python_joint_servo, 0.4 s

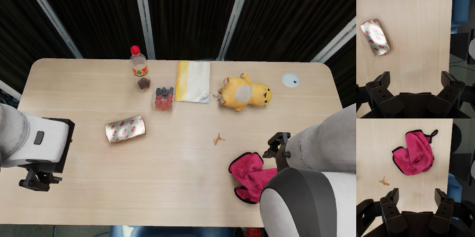R joints 1 -40 0 -157 1 116 45, 325 -245 287, -1 1 -100, -100 0 1, 61. L joints 1 -40 0 -154 1 113 46, 331 256 305, -1 2 -100, -100 2 1, 85. Camera 253 -19 788, 37 1 -93, 3 -100 1
right.servo_j([0.014, -0.698, -0.003, -2.736, 0.015, 2.030, 0.786])
right.gripper.move(0.061)
left.servo_j([0.014, -0.695, -0.004, -2.687, 0.018, 1.977, 0.804])
left.gripper.move(0.085)

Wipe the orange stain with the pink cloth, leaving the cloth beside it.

right.servo_j([0.017, -0.579, -0.003, -2.859, 0.006, 2.275, 0.752])
right.gripper.move(0.001)
